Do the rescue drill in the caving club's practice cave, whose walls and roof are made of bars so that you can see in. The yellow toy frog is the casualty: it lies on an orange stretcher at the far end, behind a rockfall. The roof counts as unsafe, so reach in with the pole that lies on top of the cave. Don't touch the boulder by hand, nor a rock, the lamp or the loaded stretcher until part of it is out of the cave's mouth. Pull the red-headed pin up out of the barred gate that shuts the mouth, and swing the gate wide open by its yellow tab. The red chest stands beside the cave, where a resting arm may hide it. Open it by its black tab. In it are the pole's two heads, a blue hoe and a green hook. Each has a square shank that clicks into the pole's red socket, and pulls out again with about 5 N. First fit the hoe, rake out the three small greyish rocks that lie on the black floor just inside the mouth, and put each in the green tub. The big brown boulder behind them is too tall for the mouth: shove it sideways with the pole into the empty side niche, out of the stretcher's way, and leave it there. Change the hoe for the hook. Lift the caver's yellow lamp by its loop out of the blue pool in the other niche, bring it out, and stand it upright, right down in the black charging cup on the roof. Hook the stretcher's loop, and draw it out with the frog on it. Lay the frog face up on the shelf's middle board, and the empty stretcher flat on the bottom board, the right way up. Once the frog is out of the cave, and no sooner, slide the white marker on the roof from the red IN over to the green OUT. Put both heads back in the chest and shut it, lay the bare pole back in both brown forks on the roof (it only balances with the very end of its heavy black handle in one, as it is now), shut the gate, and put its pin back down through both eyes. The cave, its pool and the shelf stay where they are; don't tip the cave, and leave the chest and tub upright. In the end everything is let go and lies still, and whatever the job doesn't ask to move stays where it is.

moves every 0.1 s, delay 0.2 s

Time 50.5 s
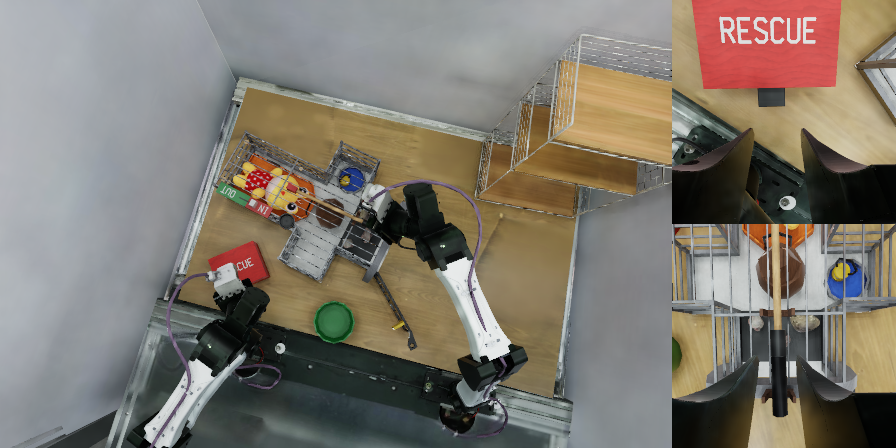C579 R526728298435569532545501589034 L444754251481581556592495539042

R499502501 L497505496494502505500
R499502501 L496505496494501505500
R499502501 L496505496494501505500
L497505496494502505500
L497505496494502505500
L497505496494501505500
L497505497494501505500
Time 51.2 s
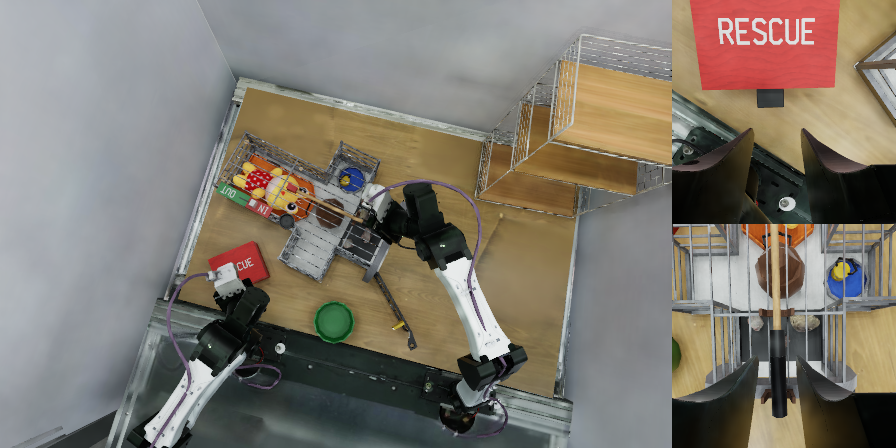C579 R526729298435569532546501589034 L444754252481581556592495539042

L497505497494501505500
L496505497494501505500
L497505496494502505500
L497505496494502505500
L497505496494501505500
L497505496494501505500
L497505496494501505500
L496505496494501505500
L496505496494501505500
L496505496495501505500
L497505496495501504500
L497504497495501504500
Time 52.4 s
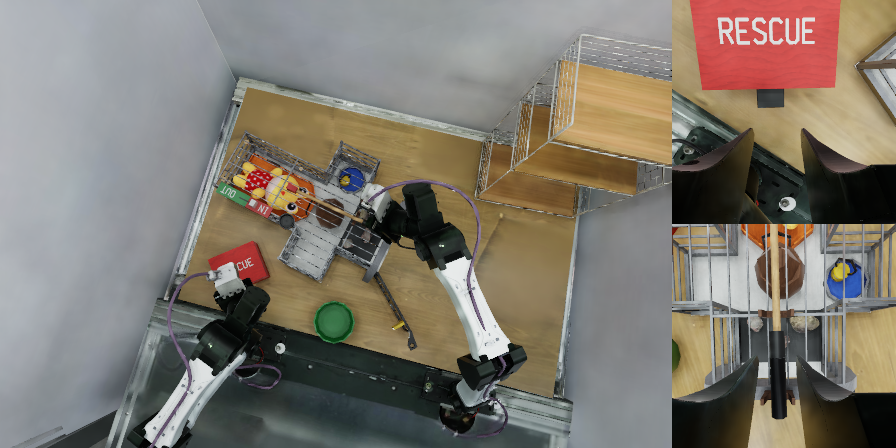C579 R526729299435569533546501589034 L444754252481581556592495539042

L497504497495501504500
L497504497495501504500
L497504496495501504500
L497504496495501504500
L497504497495501504500
L497504497495501504500
L497504496495501504500
L497504496495501504500
L497504496495501504500
L497504497495501504500
L497504497495501504500
L497504497495501504500
L497503497496501503500
L497503497497501503500
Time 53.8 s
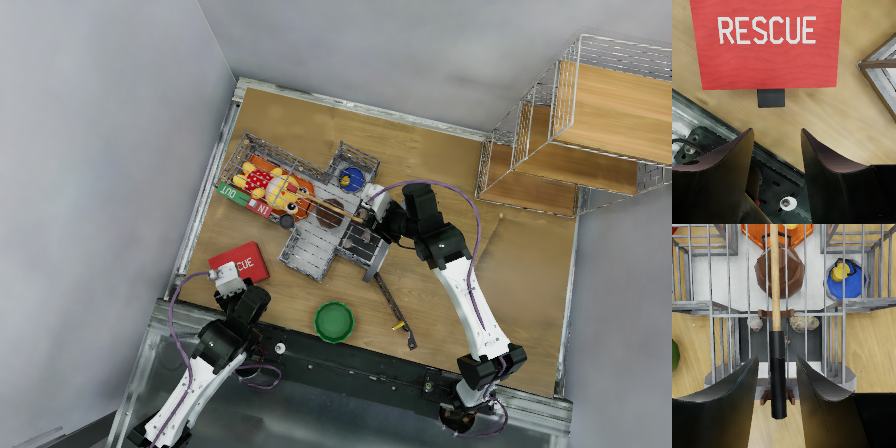C579 R526729299435569533545501589034 L444755252480581555592497539042

L497503497497501503500
L498503497497501503500
L498503497497501503500
L497503497497501503500
L497503497497501503500
L497503497497500503500
L497503497497500503500
L497503497497500503500
L497503497497501503500
L497503497497501503500
L497503497497501503500
L497503497497500503500
L497503497497500503500
L497503497497500503500
L497503497497500503500
L497503497497501503500
L497502497497501502500
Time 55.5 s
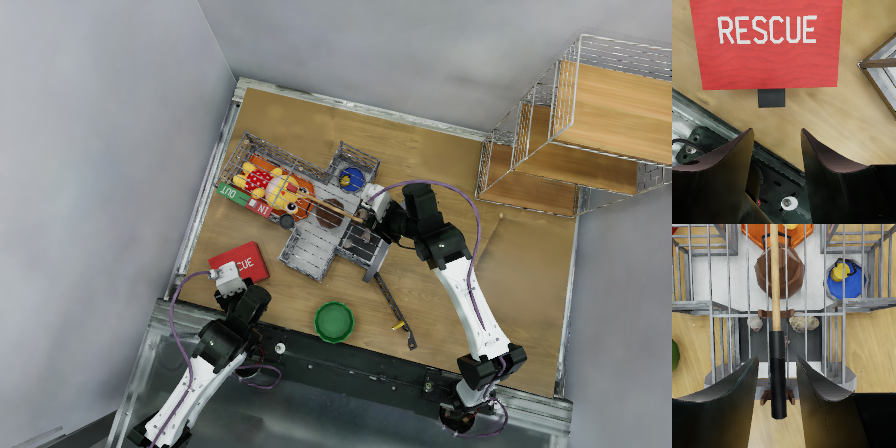C579 R526729299435569533545501589034 L444755252480582554592498538042

L497502497
L497502497
L498502497
L499502497
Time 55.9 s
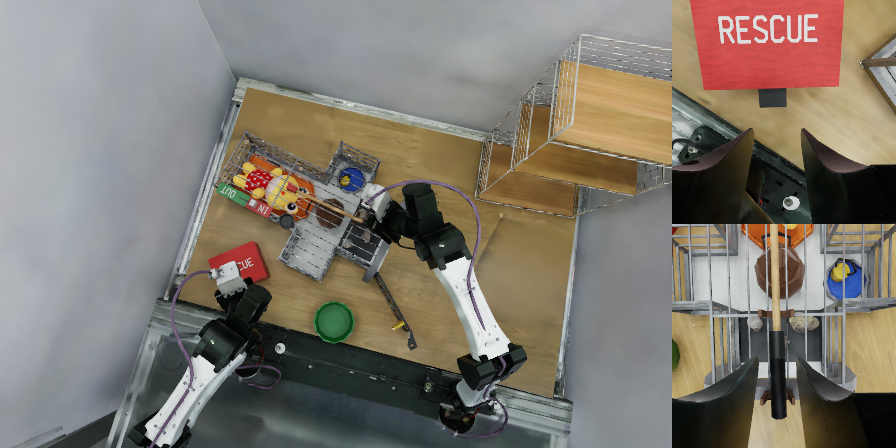C579 R526729299435569533545501589034 L444755252479582554593499538042

L499502497
L499502498
R500504501501500500500 L500505500
R499509503502499501500 L501508502498502500500
R499515503 L501511504
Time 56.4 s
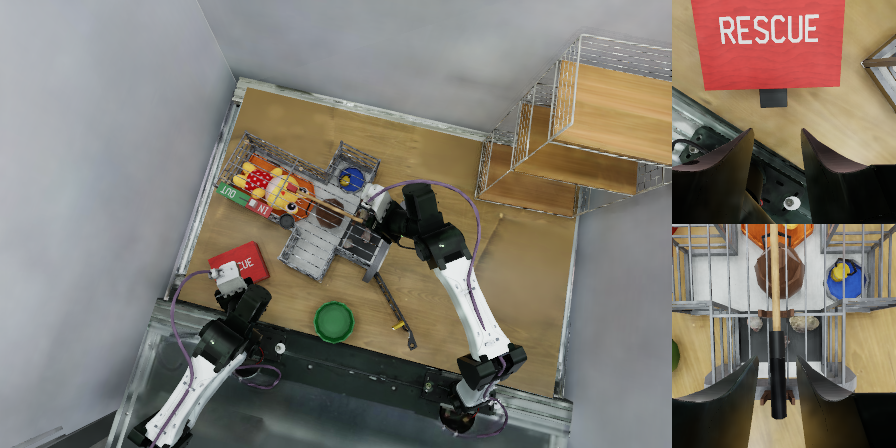C579 R526729299435569533545501589034 L443755251479582553593499538042

R499519502 L502512507
R500517502 L502512509
R499513502503499501500 L502512510501502498500
R501510499502500501500 L502511511502502498500
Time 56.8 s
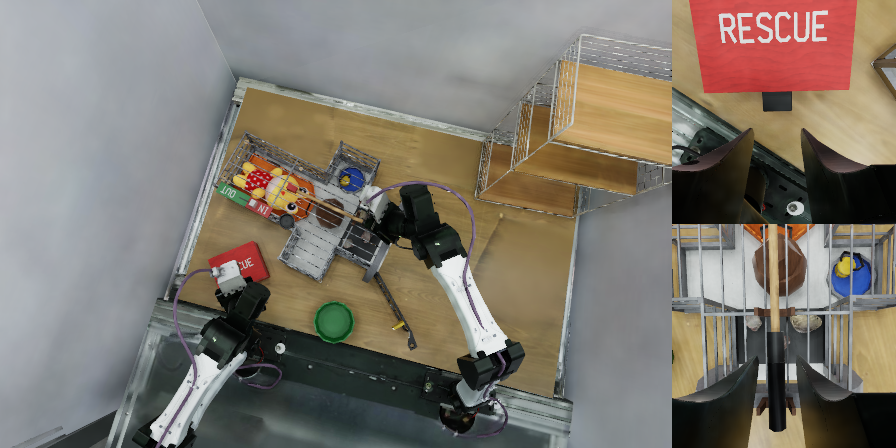C579 R526734299436570532545501589034 L442758252478583551593502538042

R502508497 L502511511502502498500
R502503497 L502510512503502498500
R501495498 L502510512503502498500
R500485500504500502500 L501510510502501498500
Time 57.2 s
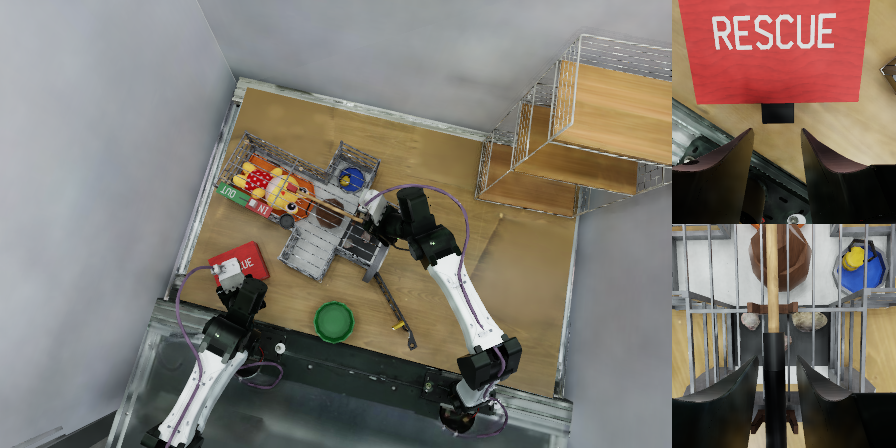C579 R526743298436571530545503589034 L441763253477583550592502538042

R500483501504500502500 L500511509
R501484500504500502500 L500506507
R501484500504500502500 L501501506502500498500
R501484500504500502500 L503497506503501498495
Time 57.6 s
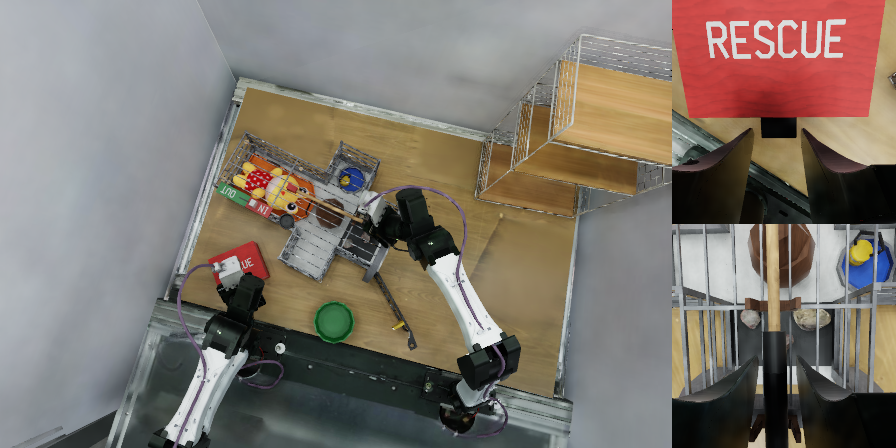C579 R526744298436571530545503589034 L440766255476583550592503539042

R501484500504500502500 L503497506502501498495
R501484499504500502500 L503497505502501498495
R501484499503500502500 L503497505502501498495
R501487499 L503497505502501499495
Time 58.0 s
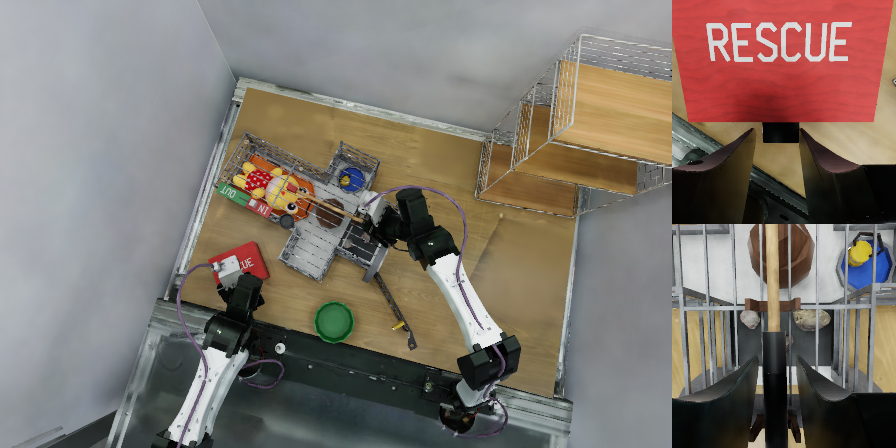C579 R526744298436571530545503589034 L440767255476583550592502540038

R501493499 L503497504502501499495
R501496499 L502497504502501499495
R501496499 L501497504502500499495
R501496499 L501497503501500500495
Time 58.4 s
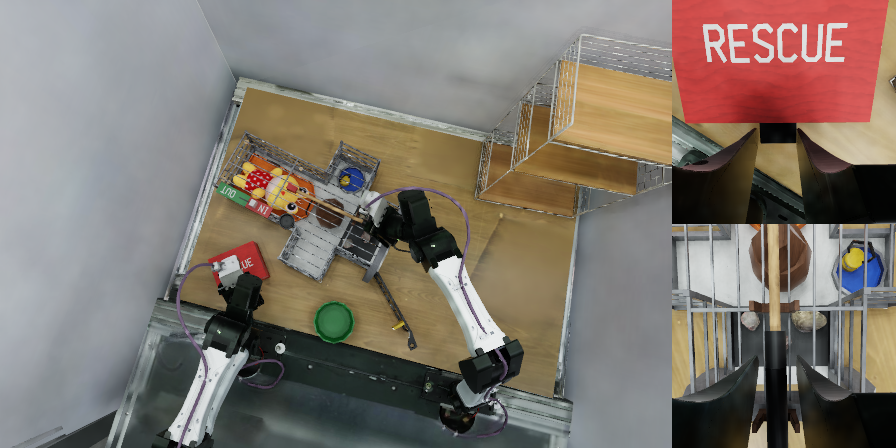C579 R526741298436570532545501589034 L440767255477583550592501539033

R501496499 L501497503501500500495
R501496499 L500497503501500500495
R501496499 L500497503501500500495
R500496499 L500497503501500500508
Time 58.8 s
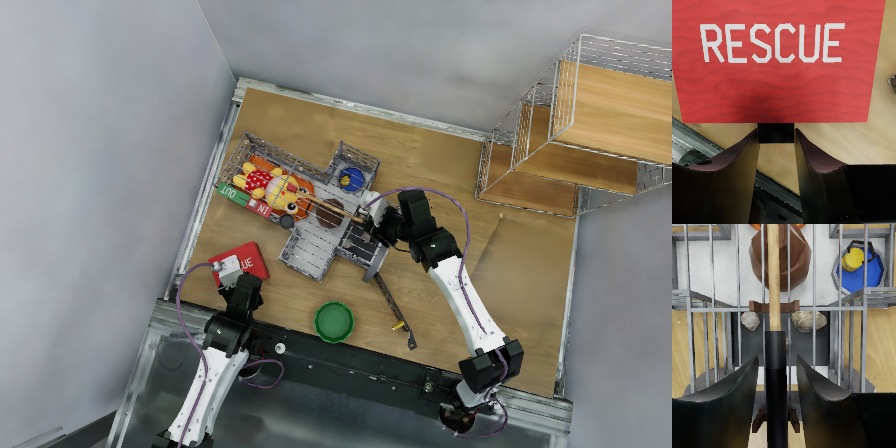C579 R526741298436570532545501589034 L440767255478583551592501539030

R500496499 L500497503
R500496499 L500497503
R500497499 L500497503
R500497499 L501497503
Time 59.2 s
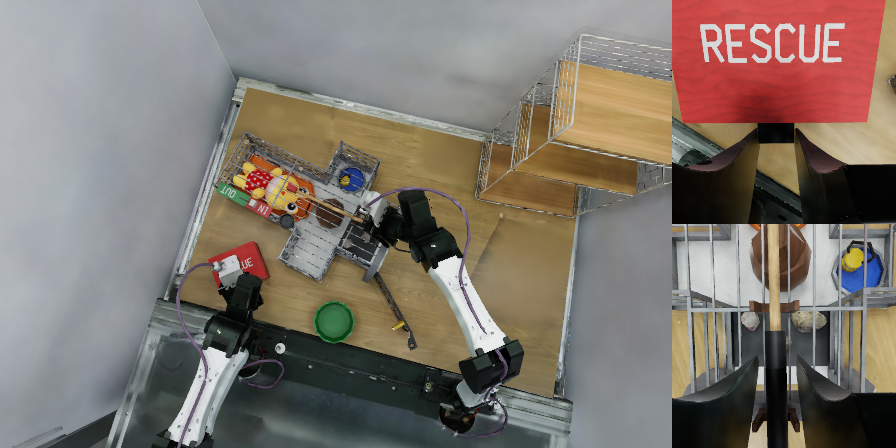C579 R526741298436570532545501589034 L440767255478583551592501539030

R499497499 L500497503
R499497499 L500497503
R499497499 L500497503
R500497499 L501497503
R500497499 L500497503
R500497499 L500492502500501500500
R499497499 L500487502499502500500
R499497499 L499481503498502500500
R499497499 L498474503498502501500
R499498499 L498471506
R499498499 L497470509
R499498499 L497470511
R500498499 L496470513501502499500
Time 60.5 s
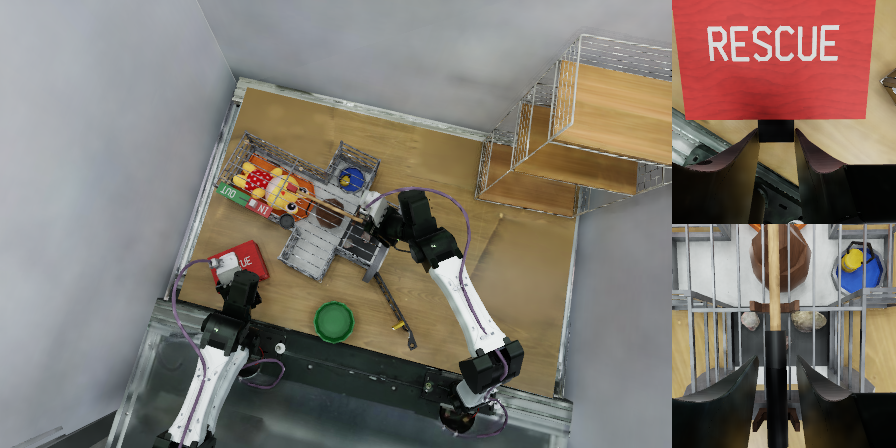C579 R526741298435569532545501589034 L440762256477584549592502539030

R500498499 L496470516502503499500
R500498499 L496470517503503499500
R499498499 L495471519503503500500
L495471521504502500500
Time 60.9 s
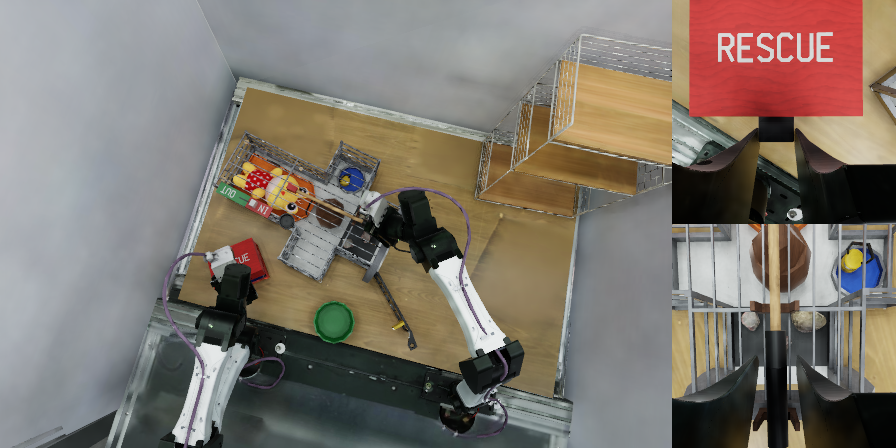C579 R526741298435569532545501589034 L439756259478585547592502539030

L495471523504502500500
L494471526505502500500
L496476522506502500500
L496477522506502500500
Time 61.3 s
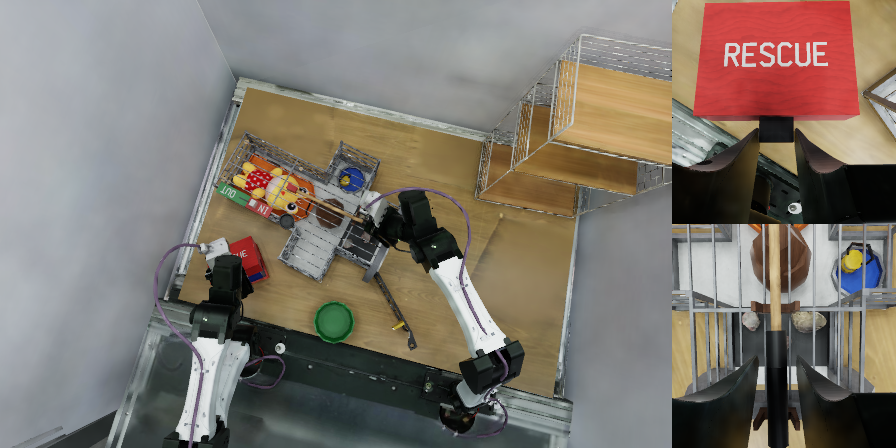C579 R526741298435569532545501589034 L437751263478586546592503538030

L496478522507501500500
L495477524508501500500
L496478523508501500500
L496480522509500500500
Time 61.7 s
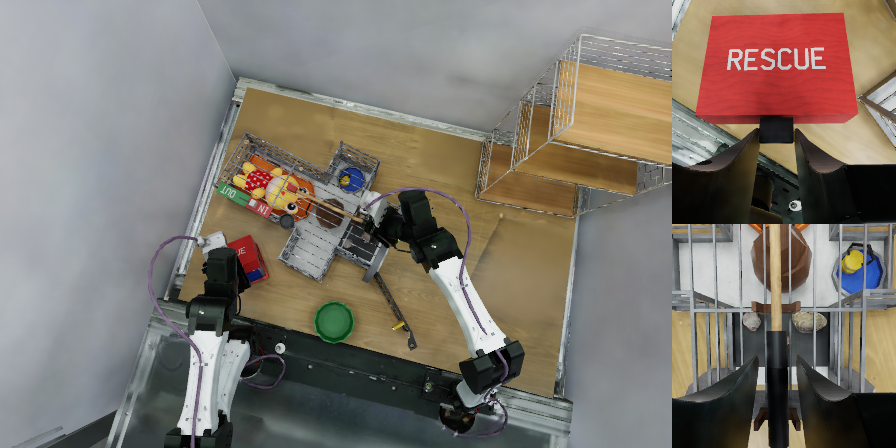C579 R526740298435569532545501590034 L436748266479587545593503538030

L495479522509500500500
L494479523510499501500
L493478524510499501500
L492478523510499501500
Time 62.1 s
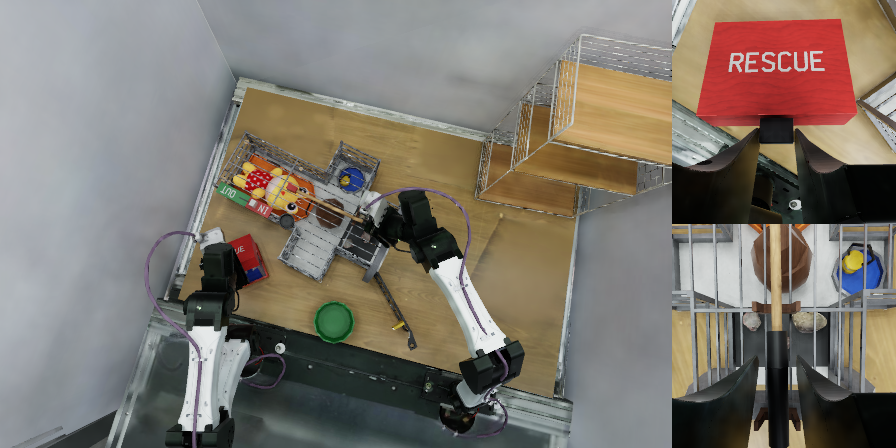C579 R526740298435569532545501590034 L435747267479587544593503538030

L493479522510499501500
L494481520510499502500
L495483517509500502516
L496484516509500502516
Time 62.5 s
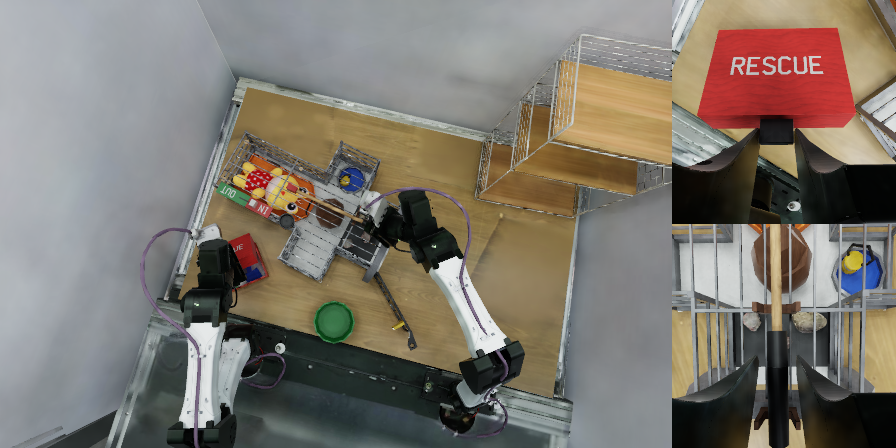C579 R526740298435569532545501590034 L434745269479587545592502539030

L496485515508500502513
L496486513507499501500
L497487511506499501500
L497487511506499501500
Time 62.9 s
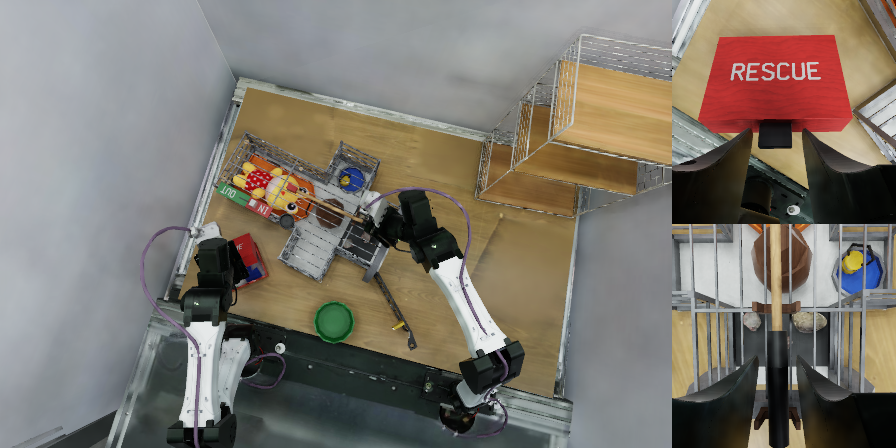C579 R526740298435569532545501590034 L434745271479586546592502539045

L497487510506499501500
L497487510506499501500
L497487510506499501500
L497487510506499501500
L497487510506500501500
L497488510505500501500
L498491507504500501500
L499495504
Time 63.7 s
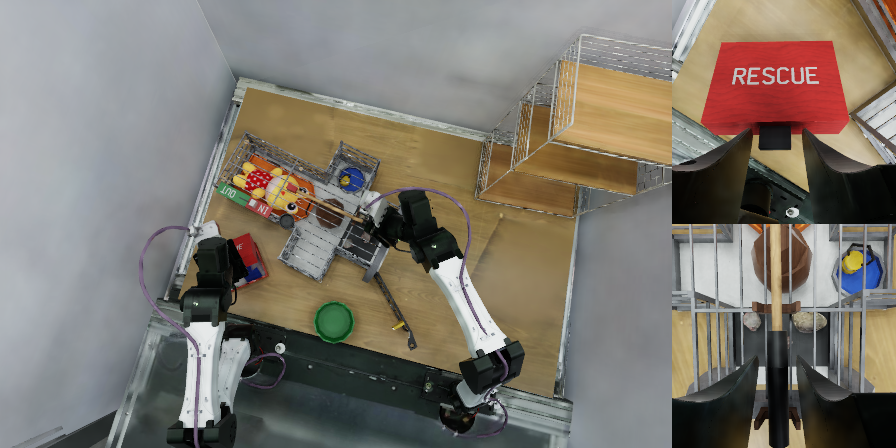C579 R526740298435569532545501590034 L434744272478585548592502539045

L499496503
L499496503
L499496503
L499496503
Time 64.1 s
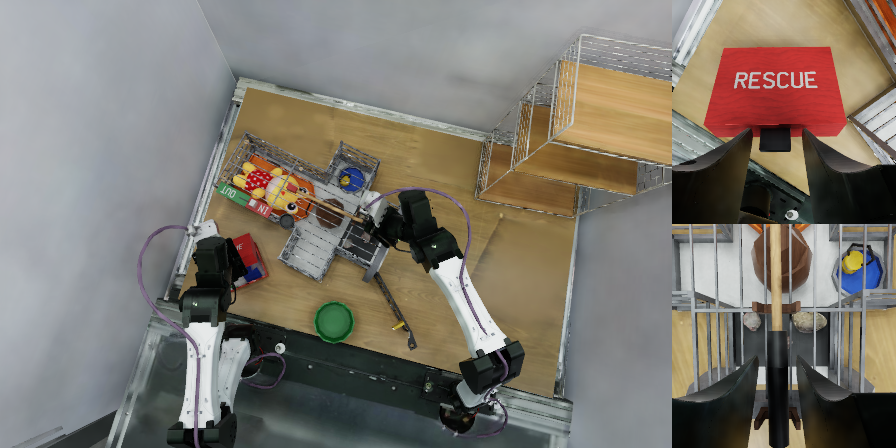C579 R526740298435569532545501590034 L433743273478584549592501539045

L499496503
L499496503
L499496503
L500496503
L500497502
L500498501
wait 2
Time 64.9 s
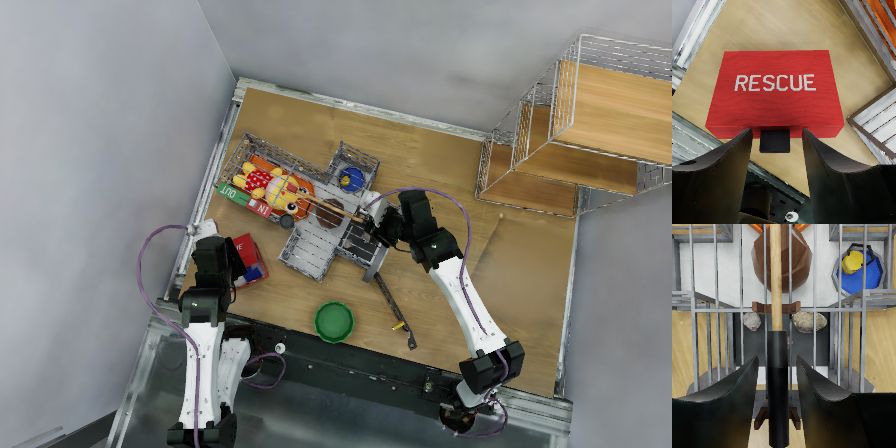C579 R526740298435569532545501590034 L433742273477583551592501539045

L501501490499498500500
L502502479499496501500
L504506478505495503500
L507513478510495504500
L507529485514497504500
L505538496518497505500
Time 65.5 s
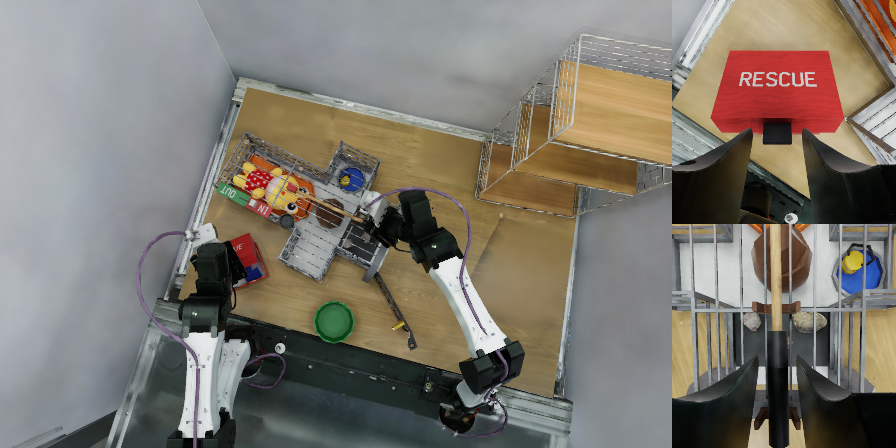C579 R526740298435569532545501590034 L433740272475581554591501540045

L500537507516499505500
L498532514512501505500
L496516522507501502500
L495504526503502501500
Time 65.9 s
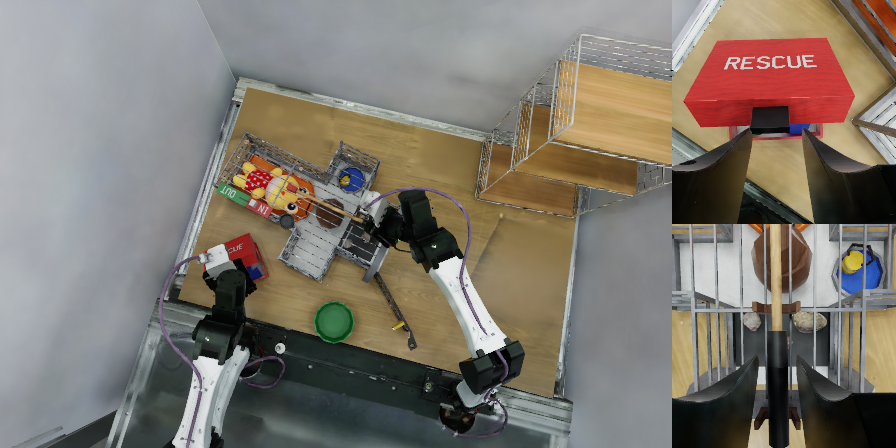C579 R526740298435569532545501590034 L436749267474570567593499537045

L494495528
L496492529500504499500
L496488532502504498500
L496485534505504498500
